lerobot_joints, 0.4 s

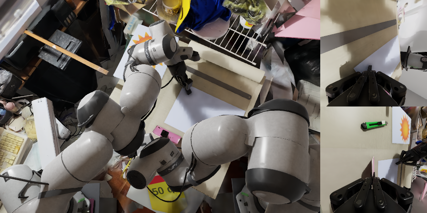R joints 48 20 23 -138 -63 128 60, 252 -15 52, 54 -29 -79, 69 -37 61, 3. L joints 124 -69 -144 -65 -73 93 47, 471 -132 15, -55 -40 -74, -59 -44 68, 0. Camera 3 14 1207, 32 -1 -95, -3 -100 0
{"right_j1.pos": 48.0, "right_j2.pos": 19.8, "right_j3.pos": 22.9, "right_j4.pos": -138.1, "right_j5.pos": -63.1, "right_j6.pos": 127.9, "right_j7.pos": 60.4, "right_grip.pos": 4, "left_j1.pos": 124.1, "left_j2.pos": -68.7, "left_j3.pos": -144.0, "left_j4.pos": -65.4, "left_j5.pos": -72.6, "left_j6.pos": 92.6, "left_j7.pos": 46.6, "left_grip.pos": 0}

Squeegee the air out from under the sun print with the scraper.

{"right_j1.pos": 48.3, "right_j2.pos": 14.4, "right_j3.pos": 25.6, "right_j4.pos": -138.9, "right_j5.pos": -55.8, "right_j6.pos": 125.8, "right_j7.pos": 56.0, "right_grip.pos": 0, "left_j1.pos": 124.5, "left_j2.pos": -70.2, "left_j3.pos": -144.1, "left_j4.pos": -63.9, "left_j5.pos": -72.9, "left_j6.pos": 93.7, "left_j7.pos": 46.1, "left_grip.pos": 0}
